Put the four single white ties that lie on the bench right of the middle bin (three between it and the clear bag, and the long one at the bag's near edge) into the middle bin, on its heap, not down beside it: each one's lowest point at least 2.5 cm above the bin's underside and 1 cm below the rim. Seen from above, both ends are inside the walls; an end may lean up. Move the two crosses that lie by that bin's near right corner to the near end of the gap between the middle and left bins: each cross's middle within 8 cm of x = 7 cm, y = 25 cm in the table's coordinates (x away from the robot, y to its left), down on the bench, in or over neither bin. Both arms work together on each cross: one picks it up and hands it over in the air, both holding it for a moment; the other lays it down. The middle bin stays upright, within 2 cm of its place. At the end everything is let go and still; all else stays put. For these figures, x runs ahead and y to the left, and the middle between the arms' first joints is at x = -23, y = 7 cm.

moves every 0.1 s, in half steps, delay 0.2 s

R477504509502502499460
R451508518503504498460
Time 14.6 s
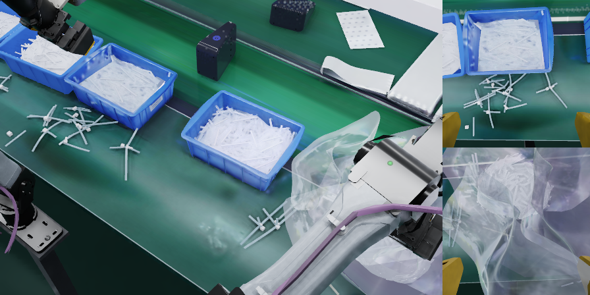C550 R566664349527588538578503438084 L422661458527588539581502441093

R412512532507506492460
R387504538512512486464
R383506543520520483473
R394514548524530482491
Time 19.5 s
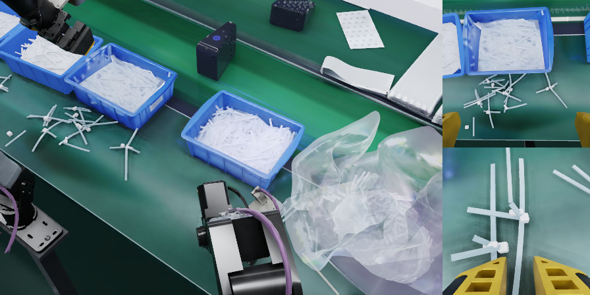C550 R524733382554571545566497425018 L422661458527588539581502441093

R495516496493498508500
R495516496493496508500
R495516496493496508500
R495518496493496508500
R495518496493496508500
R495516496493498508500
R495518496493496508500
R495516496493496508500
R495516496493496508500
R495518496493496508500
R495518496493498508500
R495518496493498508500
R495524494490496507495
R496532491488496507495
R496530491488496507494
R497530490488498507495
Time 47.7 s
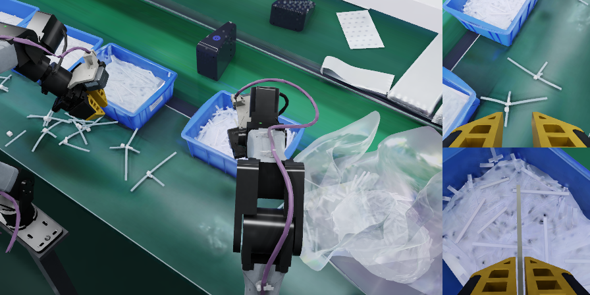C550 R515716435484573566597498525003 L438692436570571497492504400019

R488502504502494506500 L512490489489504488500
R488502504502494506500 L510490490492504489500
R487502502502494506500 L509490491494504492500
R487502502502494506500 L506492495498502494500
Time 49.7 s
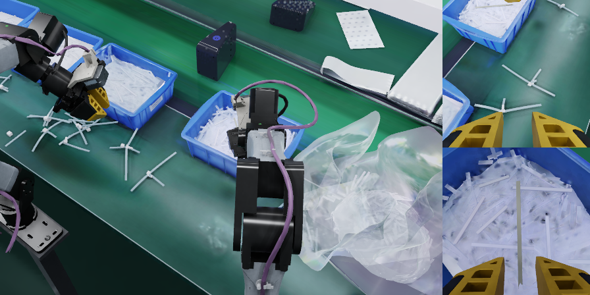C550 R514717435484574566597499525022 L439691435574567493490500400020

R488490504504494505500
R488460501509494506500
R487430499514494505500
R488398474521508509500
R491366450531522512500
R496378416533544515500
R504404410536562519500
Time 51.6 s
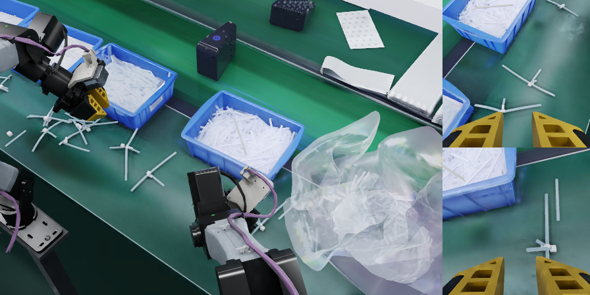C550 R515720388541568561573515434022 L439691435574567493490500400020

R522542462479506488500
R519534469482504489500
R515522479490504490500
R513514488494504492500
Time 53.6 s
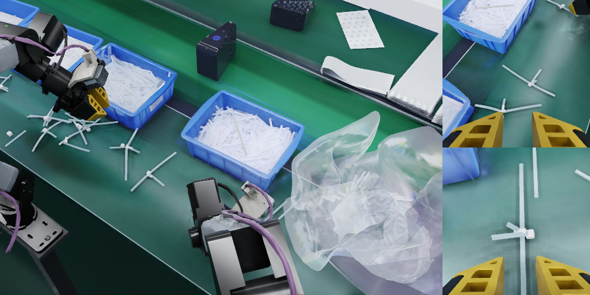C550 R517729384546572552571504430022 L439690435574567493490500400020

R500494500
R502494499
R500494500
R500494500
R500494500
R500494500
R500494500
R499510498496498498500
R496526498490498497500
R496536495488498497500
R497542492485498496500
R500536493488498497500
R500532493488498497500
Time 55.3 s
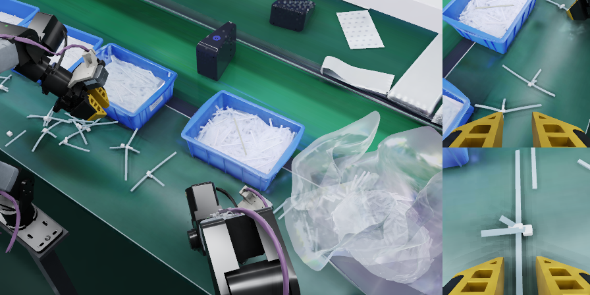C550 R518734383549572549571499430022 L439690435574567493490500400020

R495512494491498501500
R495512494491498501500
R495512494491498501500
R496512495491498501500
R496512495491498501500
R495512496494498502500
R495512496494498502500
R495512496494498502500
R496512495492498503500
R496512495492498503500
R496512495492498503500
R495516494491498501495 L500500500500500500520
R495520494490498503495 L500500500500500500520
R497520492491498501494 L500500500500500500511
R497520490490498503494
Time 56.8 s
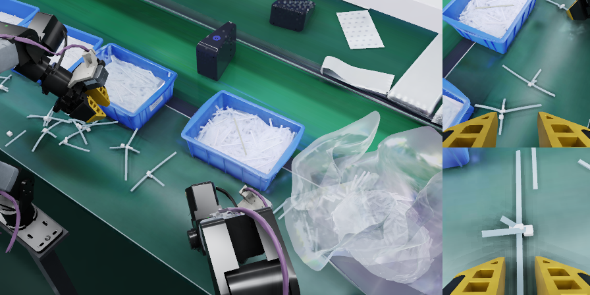C550 R517734384549572549571499430018 L439690435574567493490500400039

R499520488490498503494
R499520486488498501495
R499520486488498501495
R499520486488498501495
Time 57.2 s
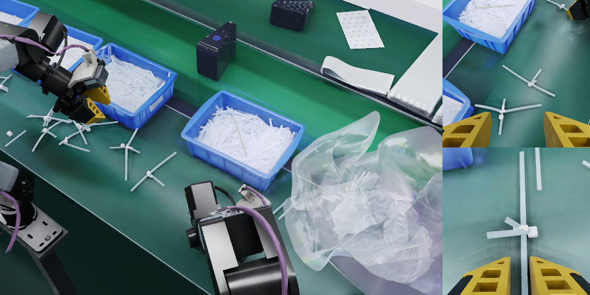C550 R517734385549572549572500430010 L439690435574567493490500400040

R497492480488498501495
R497464475488498501500
R489422464488498501500
R478382459492498503500
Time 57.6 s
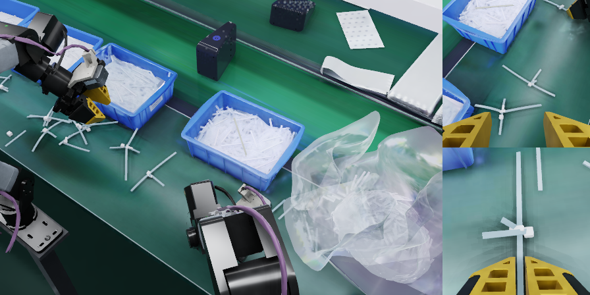C550 R517733384549573548572497430003 L439690435574567493490500400040

R460358455501498504507
R455360441
R454386440500478500500
R459402451499458496500
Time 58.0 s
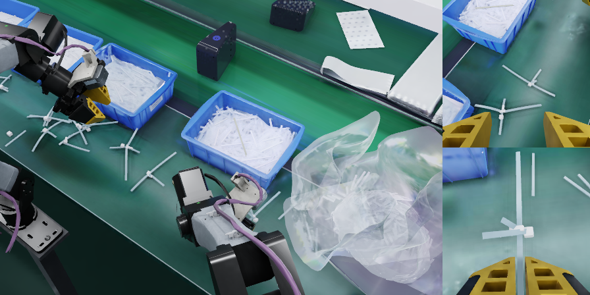C550 R509713378544574550576499435004 L439690435574567493490500400040

R466420480504436495500
R459434508506420495500
R451452528508406497500
R446462542510398497500
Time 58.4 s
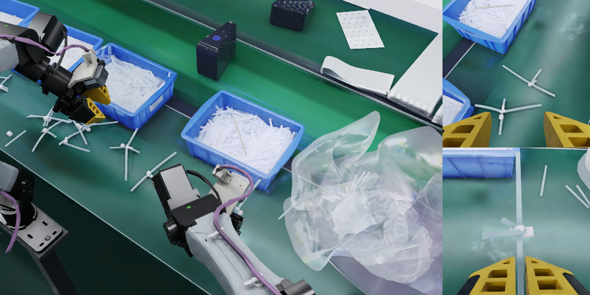C550 R504702374532573560589498454004 L439690435574567493490500400040

R446464554513394498500
R441458565519390499500
R440454574523386498500 L510502493499512498500
R439454579528384497500 L521504485499524498500
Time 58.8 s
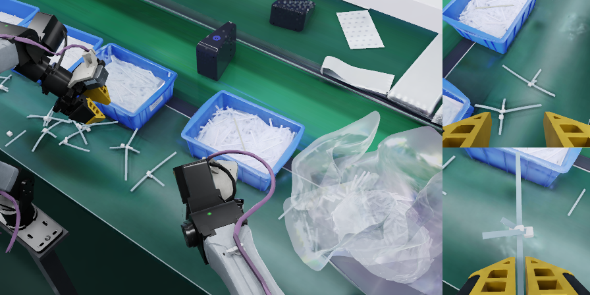C550 R501700380502574567600496501004 L439690435574567493490500400040

R439452589529382496500 L537510473498542497500
R440438598536380499500 L551520458496556498500
R443438596537384500500 L563532447496560495500
R450450584534386502500 L570538439496560495500
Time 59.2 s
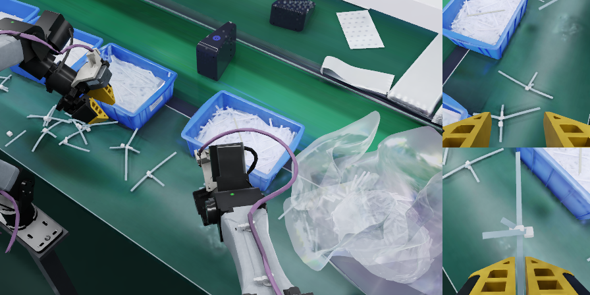C550 R498702392472575560588495548004 L445691431572566478471500404040

R454484539517412507500 L573546437499550496500
R462516495499440508500 L577550446502540496500
R469534464485462511500 L567548463504526495500
R476536463481476511500 L556552472500516497500
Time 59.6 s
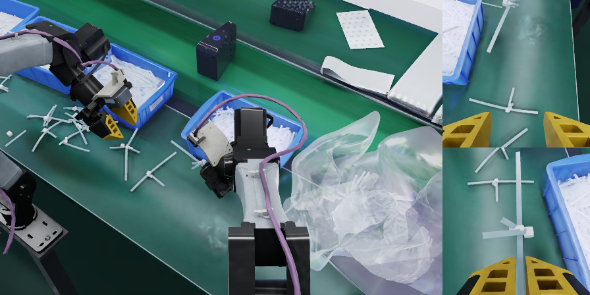C550 R494704399452574547565494576004 L457696420564565459446500416040

R482520476488484511500 L533544488
R485502486497490512500 L519534496
R487488492501492512500 L510526503
R486486495504492512500 L506526501
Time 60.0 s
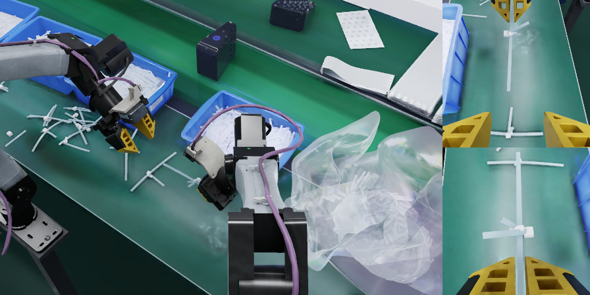C550 R493709396450577539561500579004 L461698418562565456441501419040

R486486495504492512500 L503528498495498504500
R486486495504492512500 L503528498495498504500
R486486495504494512500 L502528496495500504500
R486486495504494512500 L502526496495500504500
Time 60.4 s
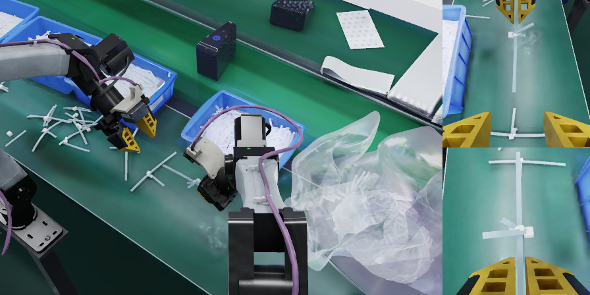C550 R493709396450577539561500579004 L462698418563564457442502419040

R486486495504494512500 L502526496495500504500
R486488495504494512500 L502526496495500504500
R486486495503494510500 L502526496495500504500
R489488495503494510500 L502526496495500504500
R490488497503494510500 L502526496495500504500
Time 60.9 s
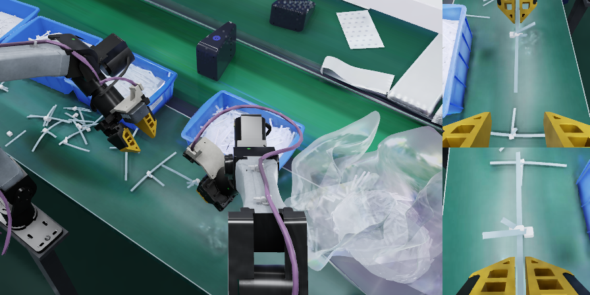C550 R493709395449577538560501580004 L462698418563564457442502419040

R490488497504494509500 L502522496495500504500
R493488498503496508500 L503512498
R493488498503496508500 L502504499
R493488498503496508500
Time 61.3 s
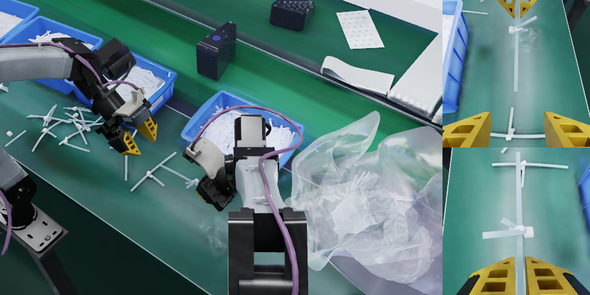C550 R492709395448576538560501580004 L462701418562565456442500419040

R493488498503496508500
R493488498503496508500
R493488498503496508500
R494490499503496508500
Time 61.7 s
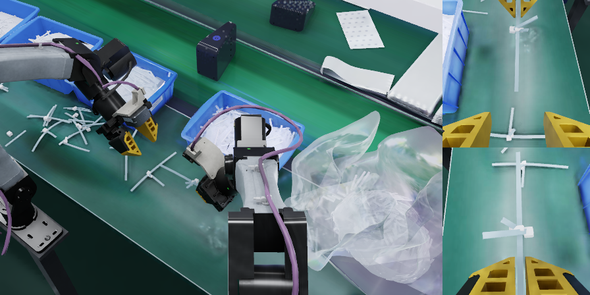C550 R492708395447576538560502580004 L462701418562564456442500418040

R497492500504498505500
R497494500
R497494500
R497494500
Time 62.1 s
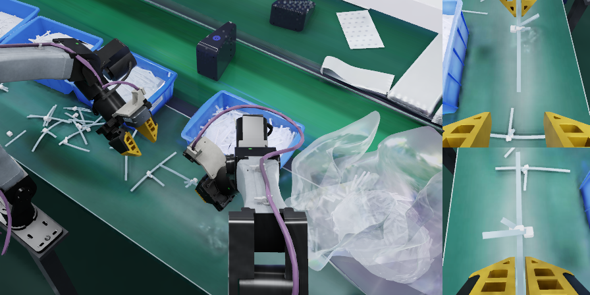C550 R492708395445575538559503581004 L462702418562564455442500419040

R498494501
R498494501
R498494501
R498494501
R500494500
R500494500
R500494500
R500494503
R500492503
R500492503
R500492503
R500492503 L519508496504500499500
R500492503 L537514493509500496500
R500492503 L550524484510500497500
R500492503 L554530486513496501500
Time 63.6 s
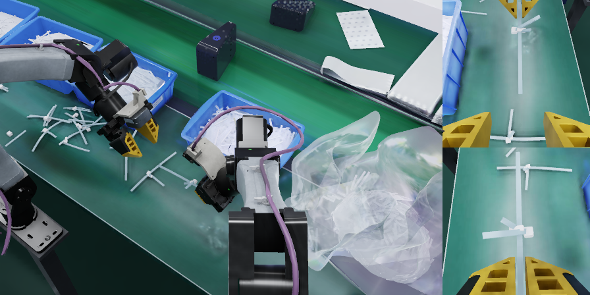C550 R492708395445575537559503581004 L465703415562564454440500420040

R500492503 L551530492511492502500
R500492503 L549528496511490502500
R500494503 L542524504512490499500
L539522506512490499500
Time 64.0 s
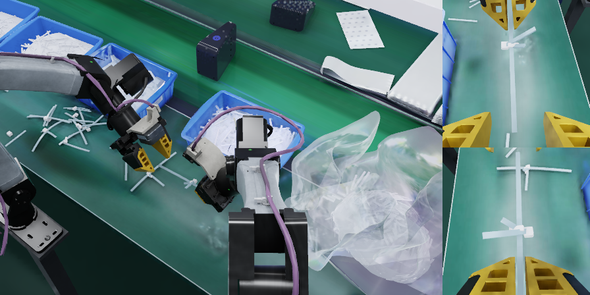C550 R492708395445574538559502581004 L472707409560564453439500421040

L524514510507492500500
L513508511504492499500
L508504514506494501500
L505502514506494501500
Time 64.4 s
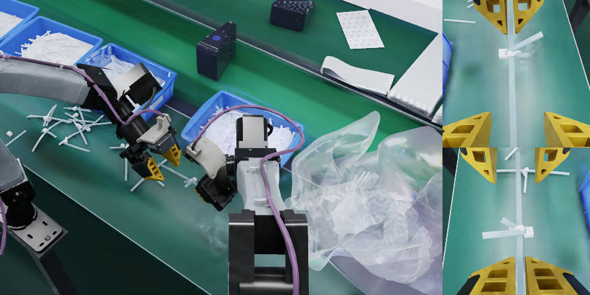C550 R492707395445574539559502581004 L475709407561564453439500420040

L505500514507496500500
L505500514507496500500
L505500514507496500500
L505500514509496499500
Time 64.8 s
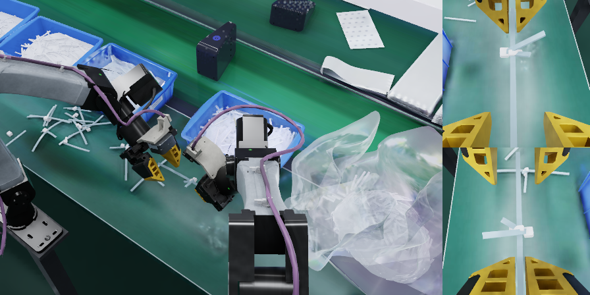C550 R492707395445574539559502581004 L474710407561564453440499420040

L505500514509496499500
L505500514509496499500
L505500514509496499500
L505500514509496499500
L504500512507498500500
L503500510507498500500
L503500510507498500500
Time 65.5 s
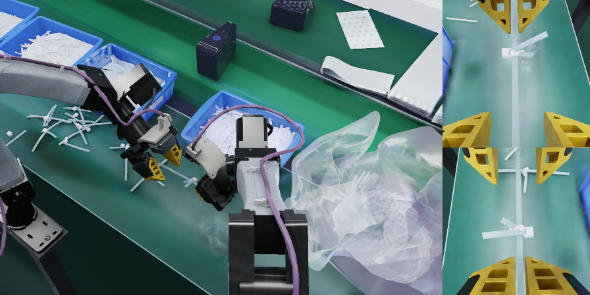C550 R492707395445574539559502581004 L475710407561564454440499420040

L503500510507498500500
L503500510507498500500
L503500510507498500500
L503500510507498500500
L503498508
L503496508
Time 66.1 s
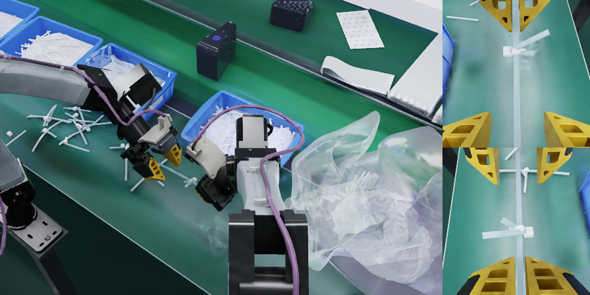C550 R492707395445574539559502581004 L475710408561565455441500419040

L504496505
L504494505
L504494505
L504494505
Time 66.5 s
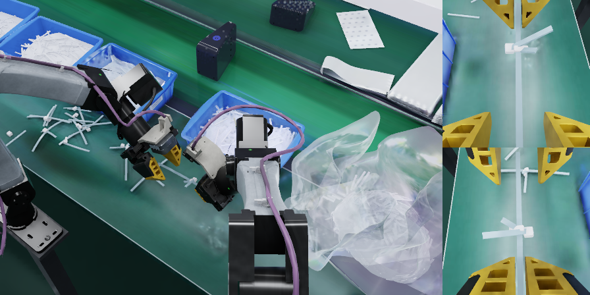C550 R492707395445574539559502581004 L475710408561566456441500419040

L504494505
L504494505
L502494503
L504494502
L504494502500500497495
L502494503500500497495
L504494502500500497494
L504494502500500497494
L502494503500500497494
L502494503500500497494
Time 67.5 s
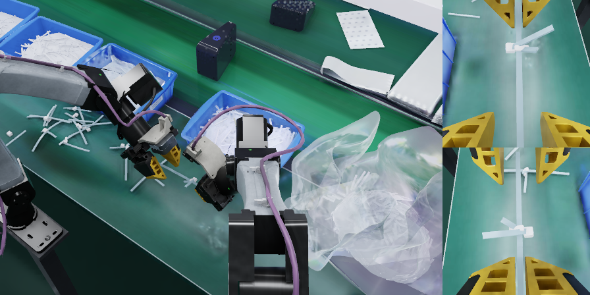C550 R492707395445574539559502581004 L475710408561566456441501419030

L502494503500500497494
L502494503500500497494
L502494503500500497494
L504494502500500497494
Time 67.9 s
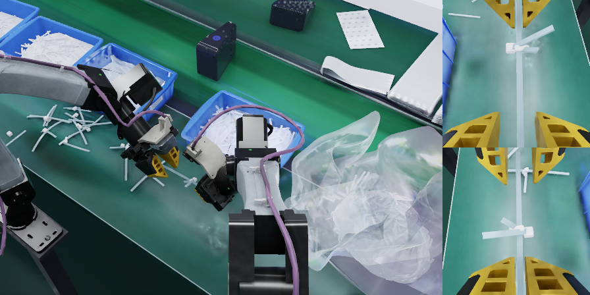C550 R492707395445574539559502581004 L475710409561566456441501419023

L503494500500500497494
L503494500500500497494
L501496502500500497494
L501496502500500500495
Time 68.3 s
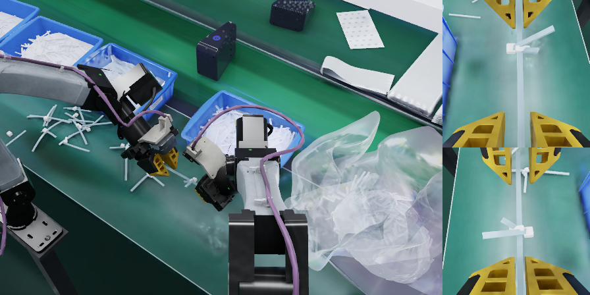C550 R492707395445574539559502581004 L475710409562566456441501419013

L500496500500500500495
L500496500500500500495
L501496502500500500495
hold
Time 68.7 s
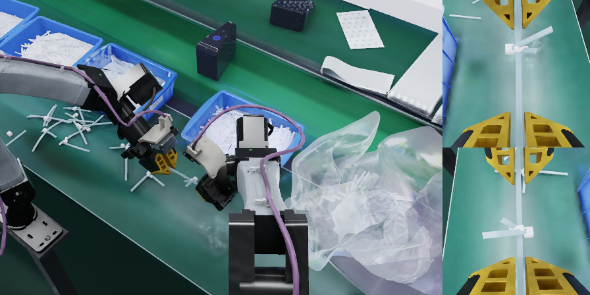C550 R492707396445574539559501581004 L475710409562565456441501419004

hold
hold
L501496502500500500507
hold
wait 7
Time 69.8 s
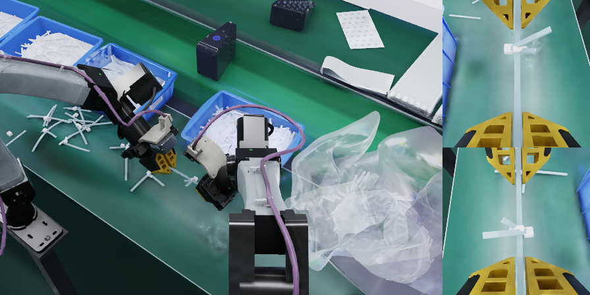C550 R492707396445573539559501581004 L475710409561566456441501419004

hold
R502502499497500500518
R502502499497500500518
R500500500500500500511
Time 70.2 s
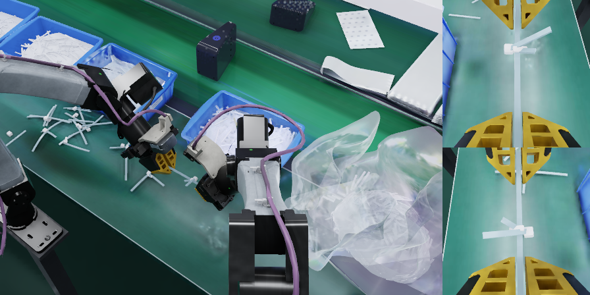C550 R492707395445574538559502581015 L475709409562566456441501419004

R499498506 L496506498
R500496507 L496506498
R501496509 L496506498
R501496509 L496506495
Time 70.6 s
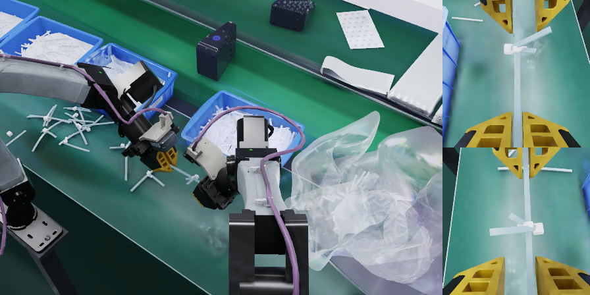C550 R492708394444574537559504581021 L476709409562565456441502419004

R500496507 L496506495
R520484493 L496506498
R539472482 L496506498
R564458473504516499500 L496506498
R580448471508532497500 L496506498
R571458483508550497500 L486496505499484498500
R562480497505564496500 L477486512498470497500
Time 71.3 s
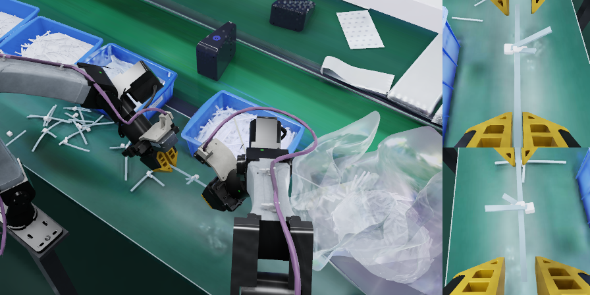C550 R501702390448573543566503575021 L476709409562565457441502419004

R559498514502576496500 L460470524496446495500
R567498531505586494500 L453456537494428495500
R572488541511590492500 L450452546492416493500
R573480546516592491500 L452456553489412495500
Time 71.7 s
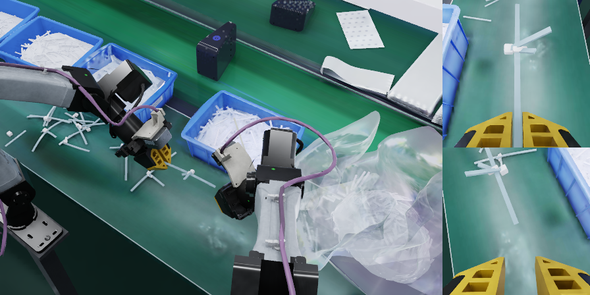C550 R507704387463576554586507550021 L470703411573562471460504408004

R576476546517594490500 L456474559486408495500
R579474544517596490500 L461488565484406495500
R581472543519596489500 L470510571481404491500
R583472539519598489500 L478520578483404487500
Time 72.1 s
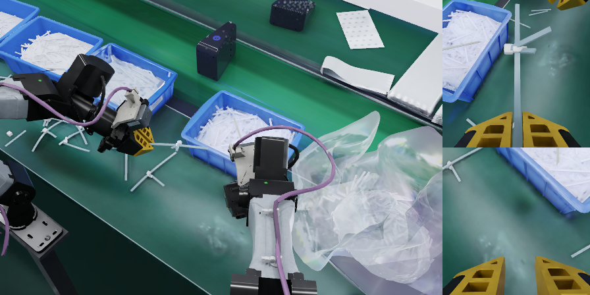C550 R513705389485578561598505519021 L464696416581559496494503400004

R585472535519598489500 L487526581484404482500
R586474534519600489500 L492522585489404478500
R588482540521598487500 L493514589493402473500
R590486546523598488500 L493510592493400470500
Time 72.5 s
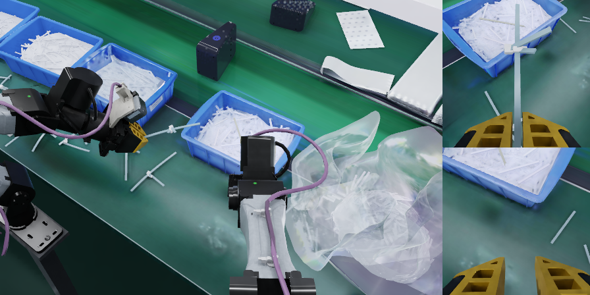C550 R520705391512578561598501479021 L460702424577559524534494406004

R594512548532590489500 L487532584493406480500
R595538552539582489500 L481552576492414489500
R579556547538562487500 L477570554494436502500
R560570535533546488500 L474580536494456512500
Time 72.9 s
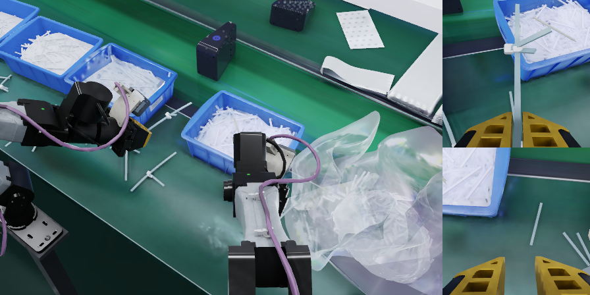C550 R529714395537576554582501442021 L460710435562560551570489429004

R548556529528532487500 L474582522496472518500
R540538531528524487500 L477584512496480522500
R537508537531520488500 L479580508496486522500
R535490541532518486500 L479576505496488522500
